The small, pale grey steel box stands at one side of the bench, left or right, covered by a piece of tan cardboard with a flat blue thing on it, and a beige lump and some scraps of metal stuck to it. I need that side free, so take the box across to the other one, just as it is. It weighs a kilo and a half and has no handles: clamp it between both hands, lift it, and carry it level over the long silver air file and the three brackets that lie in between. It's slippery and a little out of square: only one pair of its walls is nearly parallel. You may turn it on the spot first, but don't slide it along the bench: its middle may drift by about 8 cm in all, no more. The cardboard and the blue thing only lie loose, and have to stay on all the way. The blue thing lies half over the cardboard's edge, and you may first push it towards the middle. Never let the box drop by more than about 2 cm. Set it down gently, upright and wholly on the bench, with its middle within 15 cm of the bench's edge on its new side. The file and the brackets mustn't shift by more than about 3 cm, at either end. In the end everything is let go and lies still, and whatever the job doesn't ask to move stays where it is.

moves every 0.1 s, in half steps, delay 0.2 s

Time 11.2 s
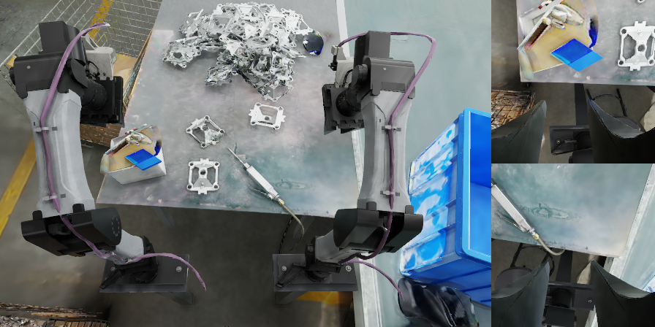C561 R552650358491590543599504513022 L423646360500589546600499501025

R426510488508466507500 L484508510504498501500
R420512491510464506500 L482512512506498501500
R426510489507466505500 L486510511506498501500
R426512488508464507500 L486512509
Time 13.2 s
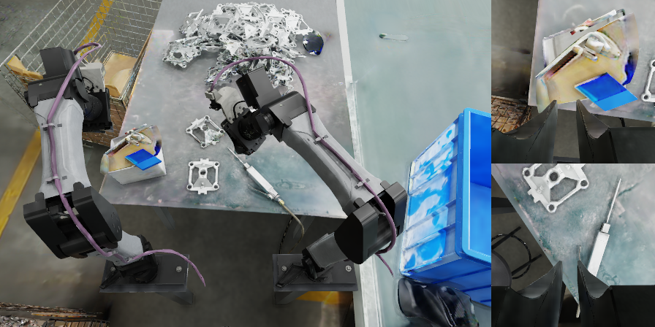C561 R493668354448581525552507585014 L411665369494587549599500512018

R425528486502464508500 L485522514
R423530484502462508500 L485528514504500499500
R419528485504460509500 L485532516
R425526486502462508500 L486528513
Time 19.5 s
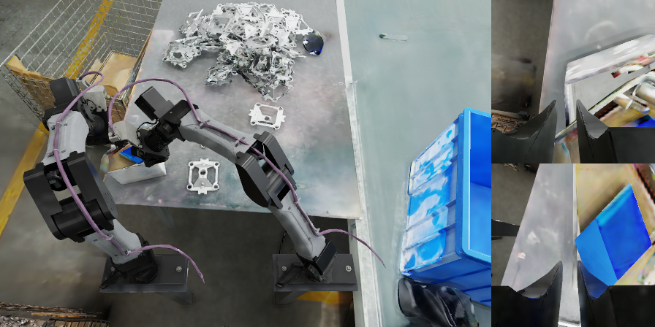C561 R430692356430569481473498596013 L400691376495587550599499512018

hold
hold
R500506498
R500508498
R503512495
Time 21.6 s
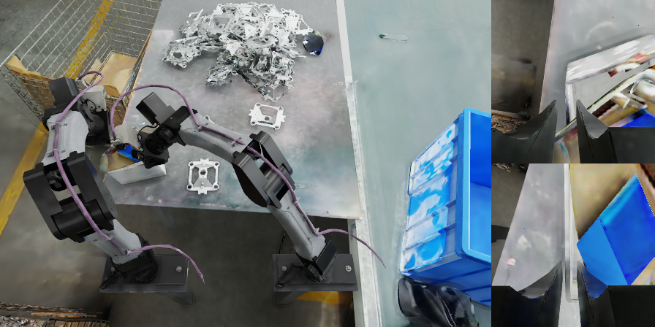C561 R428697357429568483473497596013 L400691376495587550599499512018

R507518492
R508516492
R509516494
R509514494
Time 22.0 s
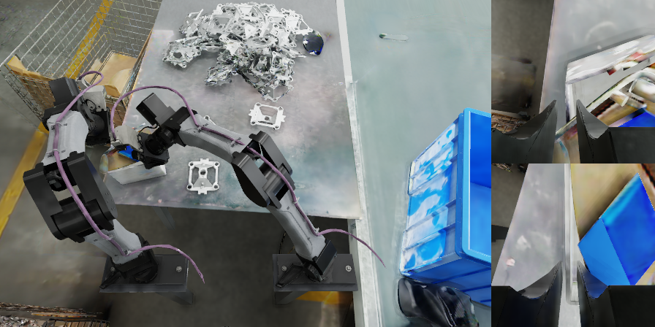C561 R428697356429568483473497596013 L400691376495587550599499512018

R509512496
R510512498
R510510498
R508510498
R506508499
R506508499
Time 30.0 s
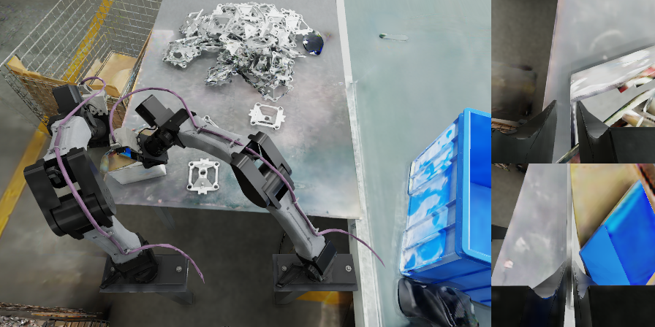C561 R427698356428568483472495596004 L399697378495585553599499512018

L501520487491498498500
L501520487491500498500
L501520487494500499500
L501520487494498499500
L502514491491500498500
L502506498489500498500
L500506500487500499500
L498508502487500499500
L498508502489500498500
L498510502490500500500
L498512500492500500500
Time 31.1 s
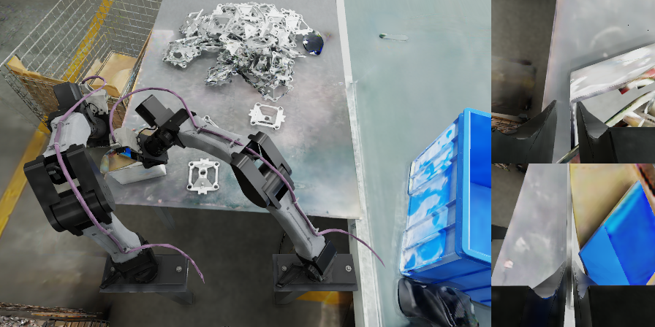C561 R427698356428568483472495596004 L399697378496587548599499512018

L498512500492500500500
L500512500492500500500
L500512500494500499500
L498510500
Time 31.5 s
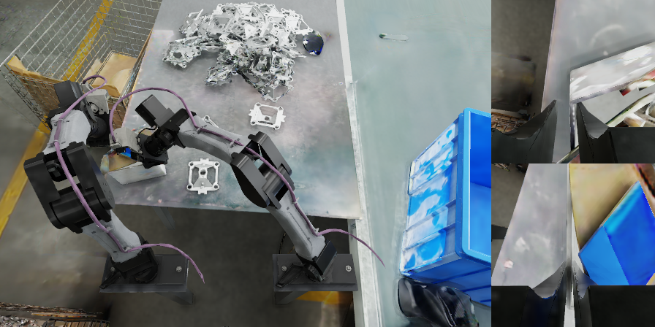C561 R427698356428568483472495596004 L399698378496588546599499512018

L498510500
L498510500
L500510500
L498510500
L498510500
L500510500
L498510500
L498510500
L500510500
L498510500
R500500498498500500496 L504506501498500500483
R500500500 L510500500500500500483
R498494500500500502496 L500498500500498502494
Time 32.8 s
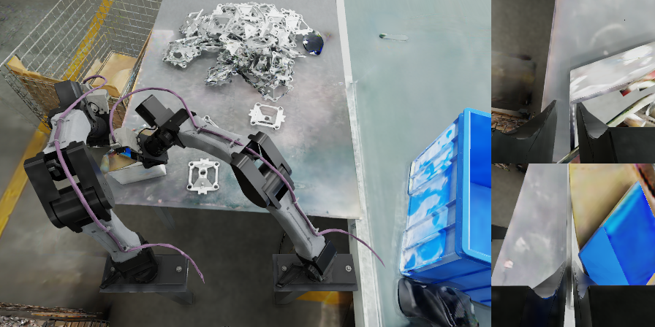C561 R427698356428568483472495596004 L400698378497589546599498511007

R498488498 L497494503
R494474499501498506496 L495486507505498503500
R490458500503496512496 L494476511509498504500
R485444499505496515496 L493470514511498506496
R483428498506494517496 L492462518513498505496
R481418496506494519496 L492454520516498507496
R479406496507492523496 L491448524518498506496
R481404498507494523496 L491444523518498506496
R481404498507494521496 L493442522518498506496
R483406496506494519496 L492440520516498507496
R483406498506494519496 L492440518515498505496
R484408499506494519496 L492440518515498505496
R484408499506496517496 L494438518513498505496
R485412499505496515496 L493440516513498505496
R484414499505496515496 L491440516513498505496
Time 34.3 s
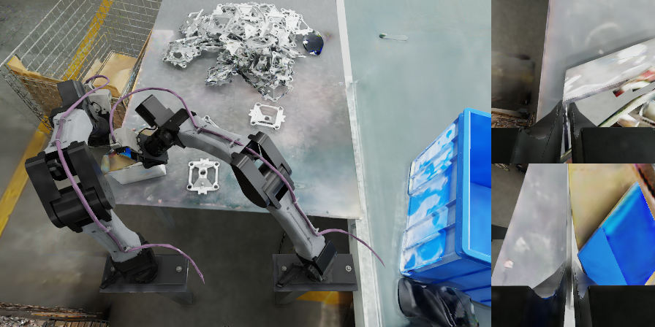C561 R428698356429568483472495596004 L401698378496589545599498511006

R484420501505496515496 L491442516513498505496
R482424504505496515496 L489444517513498505496
R482428504503498516496 L489446517511500506496
R482434502503498514496 L491450516511500504496
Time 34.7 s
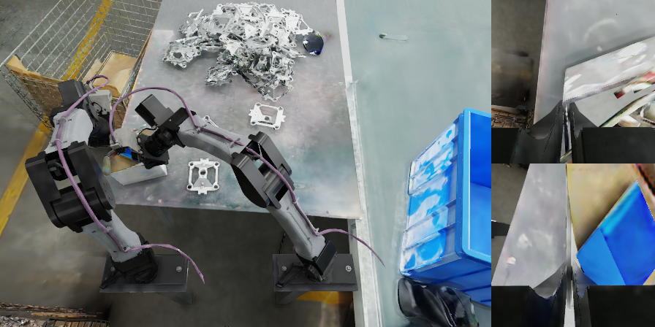C561 R429698356430569482472496596004 L401698377497590544599498512006

R484440501503498512496 L491452516511500504496
R486444503503498512496 L489454517511500504496
R486450503502500510496 L491458514509500504496
R488456503502500508496 L490460512509500504496
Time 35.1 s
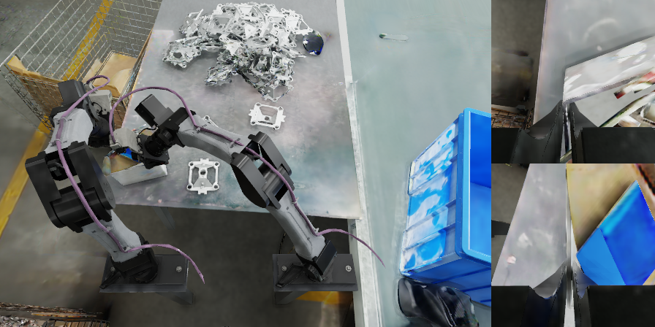C561 R429698356430570482471496596004 L401698377497590544599498512006

R490460502502500508496 L490464512507500505496
R491466504501500506496 L492466510507500503496
R493466504 L492466510507500503496
R490466502 L492466510507500503496
R490466502 L492466510507500503496
R491466504 L492466510507500503496
R493466504 L492466510507500503496
R491466504499500506496 L492468512509500504496
R489466505499502506496 L493468516509500504496
R487468505500502508496 L495470513509502504496
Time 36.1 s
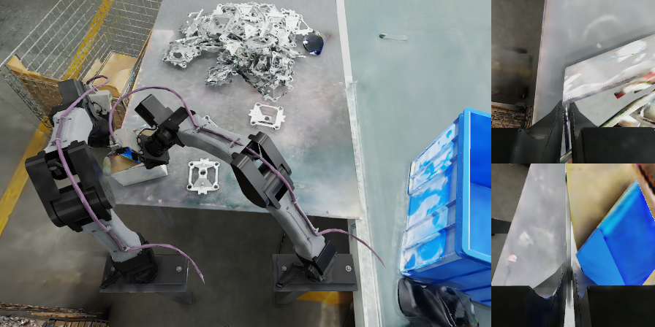C561 R429698355431570482470496595004 L401698377497591542599497512006

R487470507500504508496 L493470516511502504496
R489472506502504508496 L494472518511502506496
R489474506502504508496 L496472517511502504496
R492476508502502508496 L495474515511502504496
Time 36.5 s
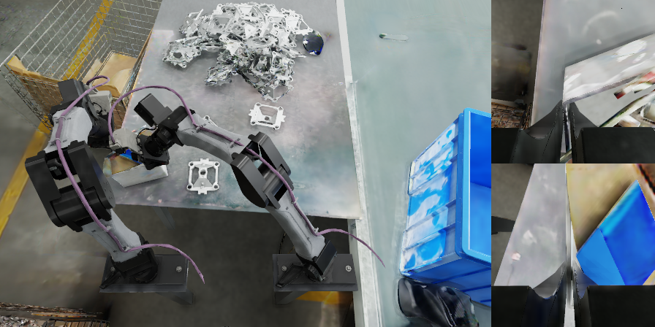C561 R429697355432571481470498595004 L401698376497591541599497512006

R493478508503502505496 L495476515509500504496
R495480507503500505496 L497478513509500502496
R495480507505498505496 L496480511509500502496
R497484505505498505496 L496482509507500503496
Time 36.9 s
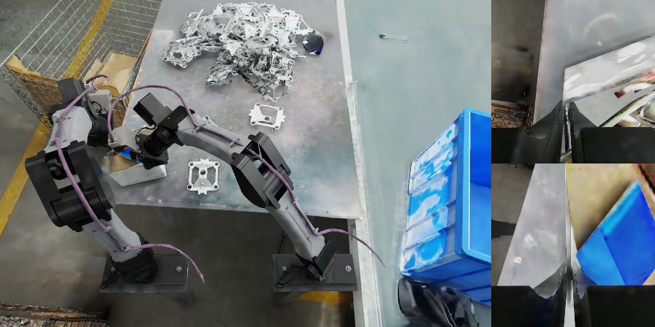C561 R428696355431570481473499596004 L401697377497591542599498511005

R497486505505496505496 L497486507507500503496
R498486502505496503496 L499486506506500501496
R500488502 L501490504
R500490500 L500494502
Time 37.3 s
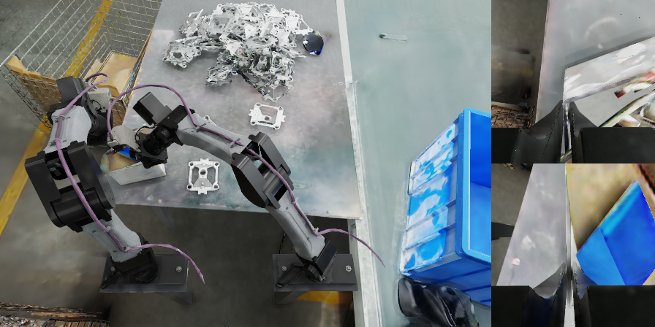C561 R428696355430569482473498596004 L401696378496590544599499511005

R502492498
R502494498
R502494498
R502494498
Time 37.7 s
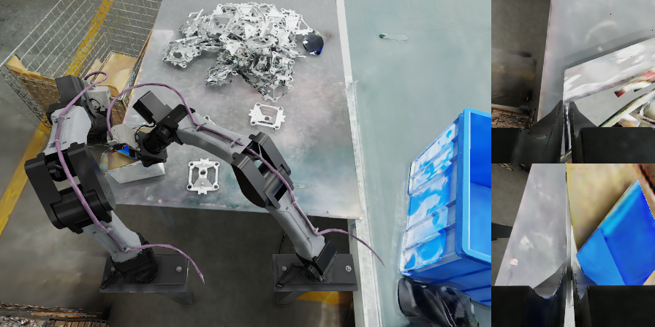C561 R428695356430569482473497596004 L401695378495589545599499511005

R500496498
R499496496
R499496496
R499496496
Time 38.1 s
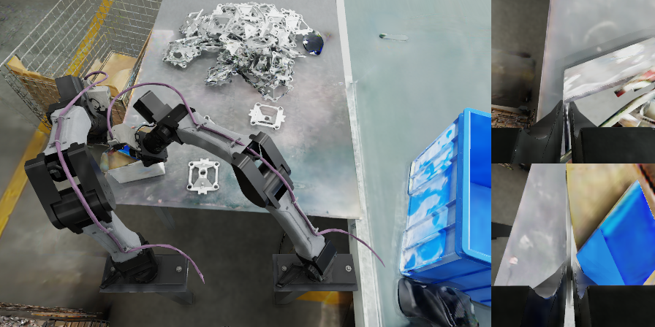C561 R428695356430569482472496596004 L401694378496589545599499511005

R499496496
R499496496
R499496496
R501488496 L502494500
R503478497 L504484499
R507466496500500502496 L510472500
R510456498 L515460503500502502496
R520450500503504503496 L524450507503504503496
R529446500503508503496 L533448509503504505496
R541452499503510503496 L547454510503506503496
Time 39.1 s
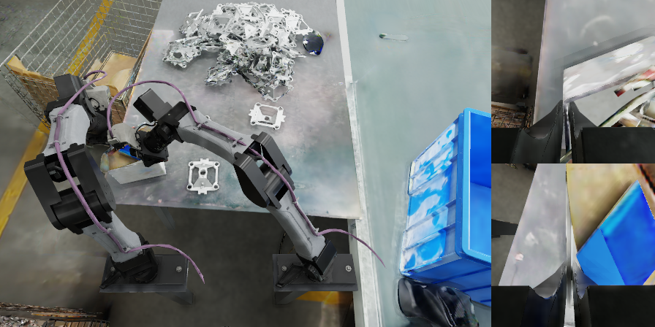C561 R430692355430569481472498596004 L402691377497590543599497511006

R552460495500512502496 L557464510500508502496
R559470491498514500496 L567478506498510502496
R563476490498514500496 L571486505498510502496
R569484487498514500496 L579492503498510502496
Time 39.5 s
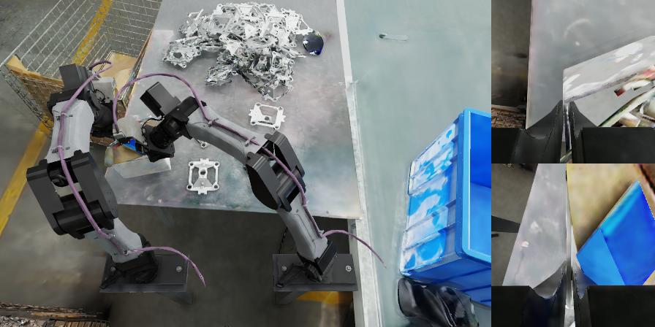C561 R437686355429569486476496597004 L410685378499589546600498506006

R572486484497516503496 L582496501497512505496
R576492481496516501496 L587504497497512505496
R577496477494516501496 L587510493495510503496
R553500478494510501496 L558516492493506504496
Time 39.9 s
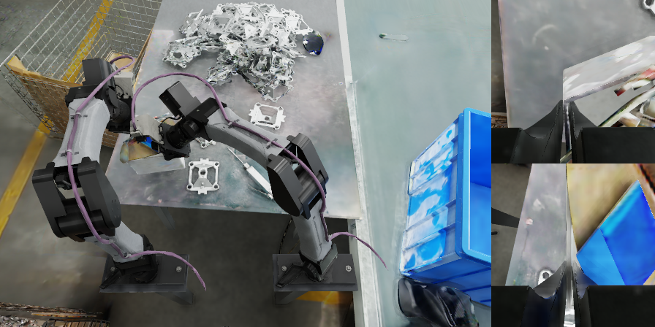C561 R449683355428569493483493598004 L424681380503588548600498498006

R551504479492510502496 L555522490493506506496
R557506479492512502496 L565524488491506506496
R546506478492508502496 L550524487491504506496
R552506476492510502496 L557524488493504506496
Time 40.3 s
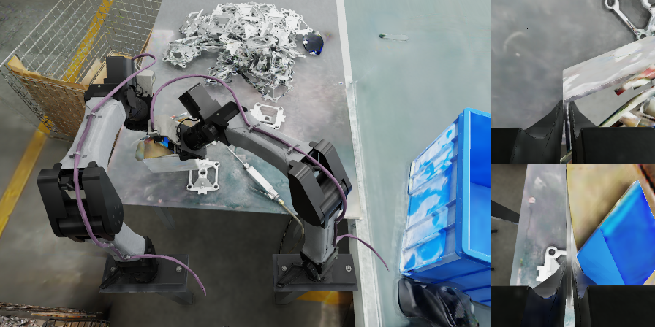C561 R459682354428569497490493599004 L436680380506588548600497492006

R557506477495512503496 L563524488493506508496
R544506478494508501496 L551524489493504508496
R551506479494510501496 L555524490493504506496
R553506482495510503496 L561524491493506508496
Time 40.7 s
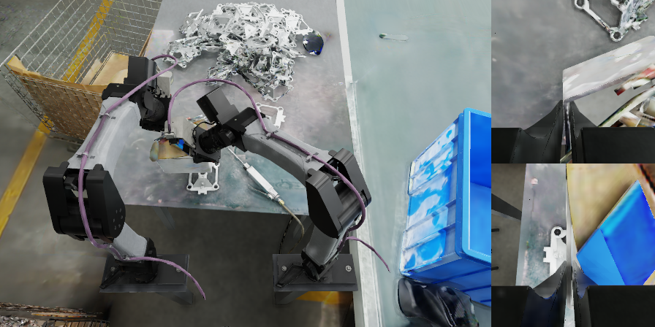C561 R470682352428570502496494600004 L448680380510588547599497485006

R545506482495508503496 L550524493493504508496
R550506485497510503496 L556524496493504508496
R554506486497510503496 L563524499494506510496
R547506490497508503496 L552524503494504510496
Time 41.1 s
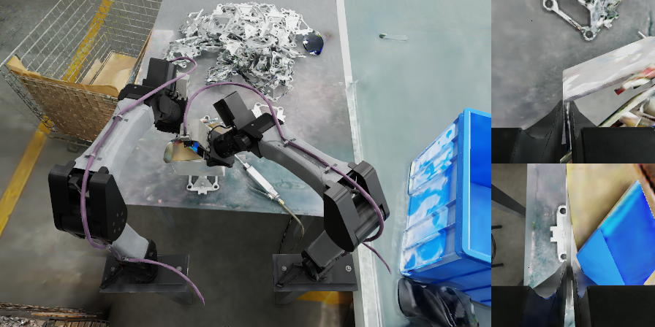C561 R477682350428570504500495600004 L457680378512588547598496481006

R551508491497510503496 L559526506494506510496
R557512490495512503496 L566532504492506510496
R546514488494510501496 L554536503490504510496
R550512487494510501496 L560536501490504510496
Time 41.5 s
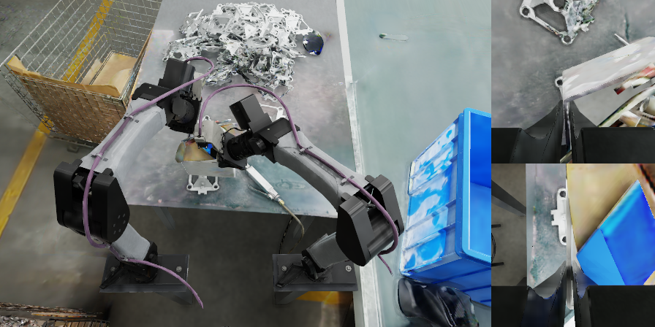C561 R486681348428569509506494600004 L468679378514587548597497476006

R555512488497510503496 L566534500492506510496
R545512488497508503496 L551536501492502510496
R550512487496508501496 L557538500490504510496
R553514489495508503496 L565538498490506512496
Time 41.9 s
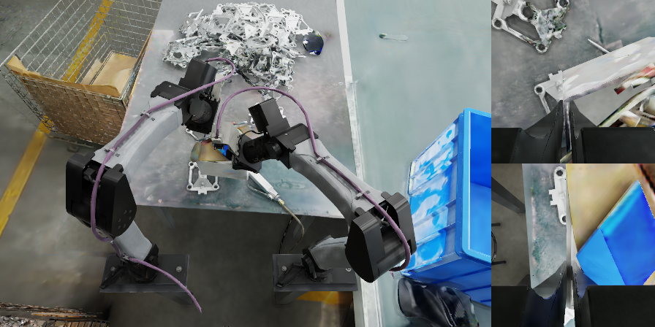C561 R496680347429569513512494599004 L479678378518587547595497470006

R543514491497506503496 L549538502492502512496
R548514485497508503496 L555540498492502512496
R550514487497508503496 L563540497493504514496
R543514491497506503496 L549538502493502514496
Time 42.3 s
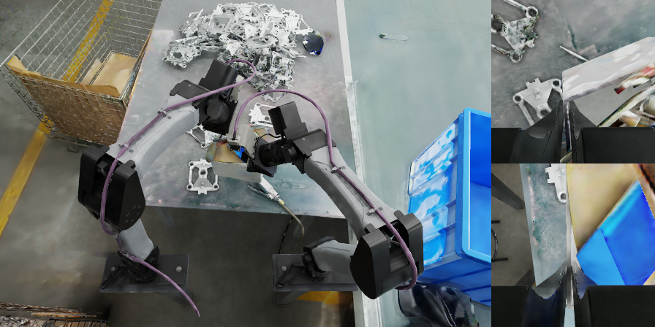C561 R504680345430569517518494598004 L489678377521587545593496465006

R546514488497506503496 L553542501493502514496
R548516487495506503496 L559542497493502514496
R539516490497504503496 L547544500493500514496
R545516488497506503496 L551544499493502514496
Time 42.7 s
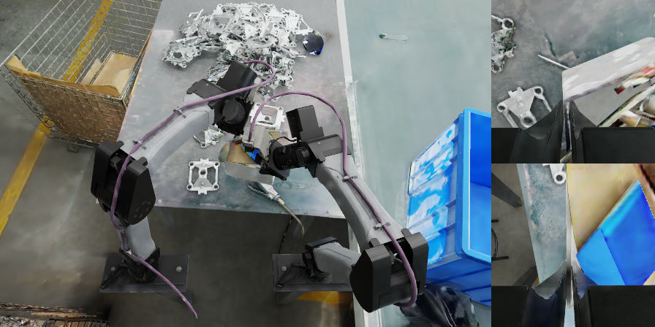C561 R513680344431569521524494597004 L501678377524587544591496459006

R548516487497506505496 L559544497493502516496
R541516489 L549544500495500515496
R545516490498504502496 L553546501495500515496
R547516490497504505496 L557546498495500515496
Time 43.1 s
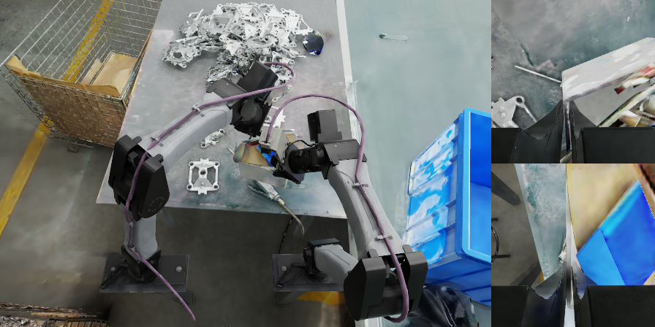C561 R523680342433569526530494595004 L512678375527587542588496453006

R538516494 L546546502495500515496
R540514493498502502496 L549546502497500513496
R545514492499502504496 L553544501497500515496
R555514490499504504496 L567546498497502515496
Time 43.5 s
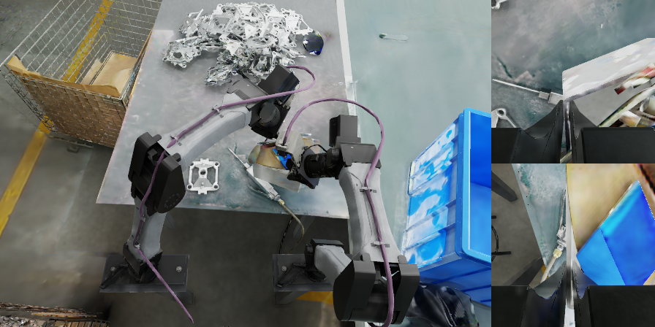C561 R531680340434569529535495593004 L522678374528587540586496449006

R558516495500504502496 L570548501499502513496
R553522499502502502496 L562552505501500512496
R549526502503498503496 L555558507501500512496
R543532501501498504496 L548566504499498515496
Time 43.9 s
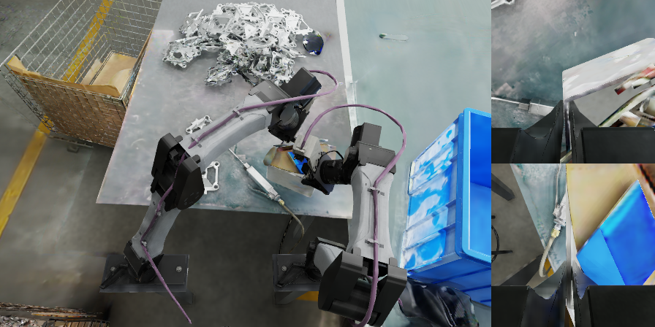C561 R542681338436569534543495590004 L535679372531587538582496442006

R537538500501496506496 L542572503499498515496
R531540499499496506496 L536576504499498515496
R526544496499496506496 L531582501498498517496
R519546494498498509496 L527584500498498517496
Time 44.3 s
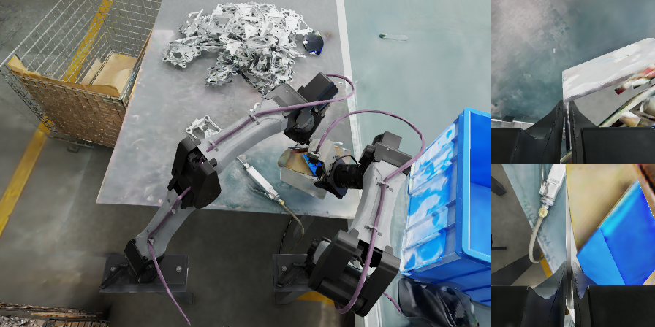C561 R550684337439570537546493589004 L545682372534586538580495440006

R515546493498496509496 L522586497496498519496
R511542494498496509496 L516582499496496519496
R509540494498496509496 L515580501498496517496
R503538493498494509496 L509576502499496516496
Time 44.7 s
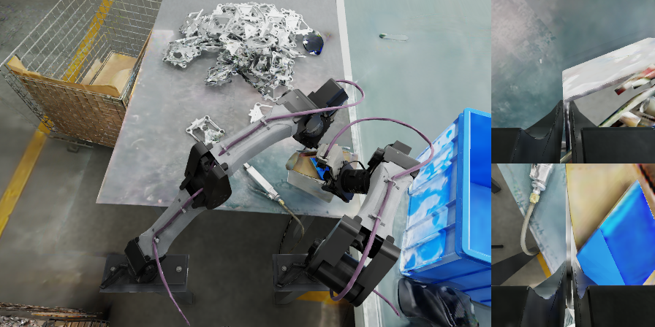C561 R555688336440570539548493587004 L551686371534587536578496438006

R501536496498494509496 L505574503499494516496
R497532497498494509496 L503572503499494516496
R495532497498494509496 L501572504499496516496
R491532496496494509496 L497570505498494517496
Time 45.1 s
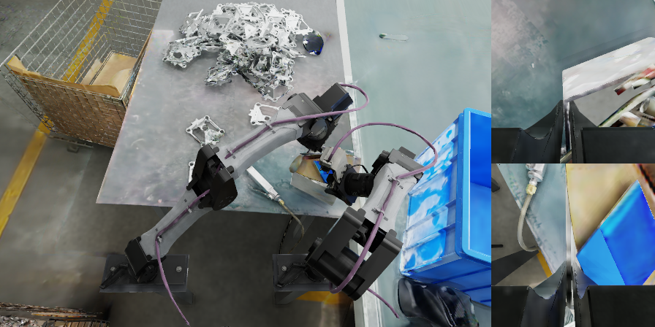C561 R557690336440570540549493587004 L553688371534587536577496437006

R489532496496494511496 L493572504498494517496
R489532496496494511496 L493572504499494516496
R487532497496494511496 L490574502498494517496
R485532495496494511496 L485576499498494517496
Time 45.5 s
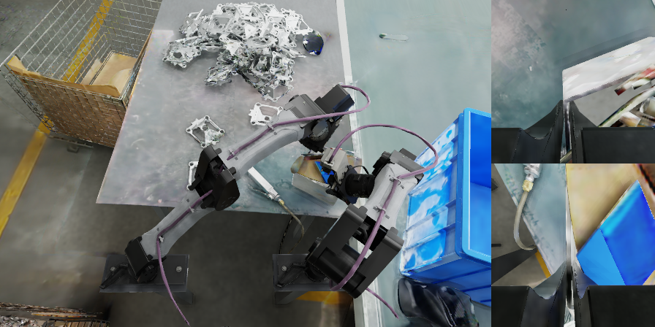C561 R558692336441570540549492587004 L555689371535586536577496437006

R482530494497494513496 L481574498496494519496
R480528494497494513496 L477570499498494519496
R477522499499494515496 L476562503500492520496
R478526494497494513496 L474566502498492521496
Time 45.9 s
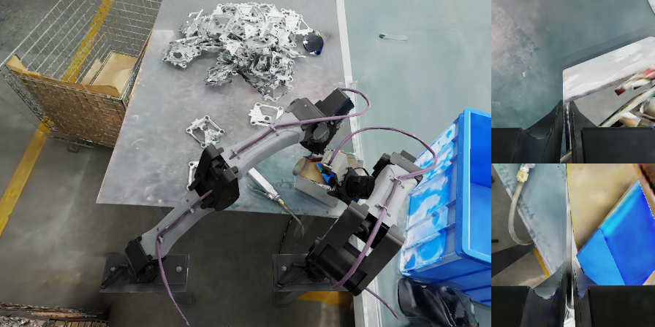C561 R560694336442572539549492587004 L556692371536587535577494436006

R478528493495494513496 L472566502499492523496
R478528493495494513496 L472566502499492523496
R481530488492494512496 L472568502499494523496
R482534483488494511496 L471574500497494523496
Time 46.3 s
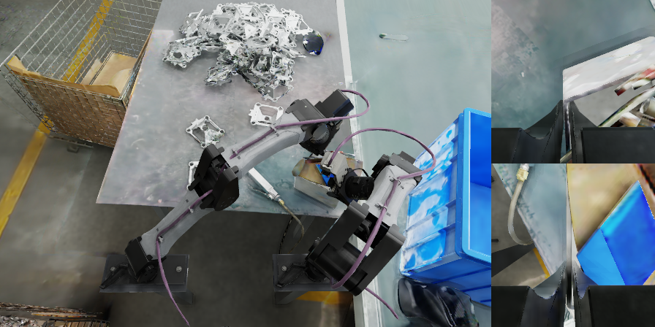C561 R560695336442571539549492587004 L556693371535587535577494436006

R482534483488494511496 L471574498497494523496
R484534483488494509496 L471576500497494523496
R488536480487494507496 L471576500497494523496
R488532482487494507496 L472572502499494523496
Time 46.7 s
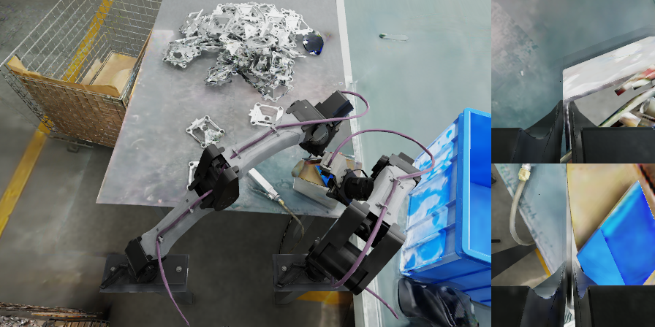C561 R559696335442572538549493587004 L556695370535588533577494436006

R488530482487494507496 L472570502499494523496
R486530485489494506496 L472568504501494522496
R486528485490494508496 L470566504501494522496
R486528485490494508496 L470566504501494524496
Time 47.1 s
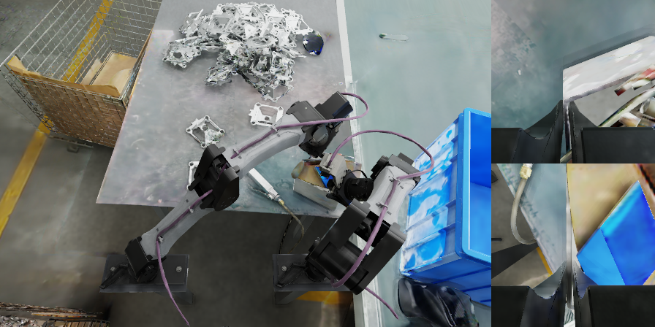C561 R559697335442572538549494587004 L556696370535588532577493436006

R484526485490494508496 L468562505501494524496
R485520489492496508496 L473554508503494522496
R490516490493496506496 L477548509504496520496
R490516490493496506496 L477548509502496518496
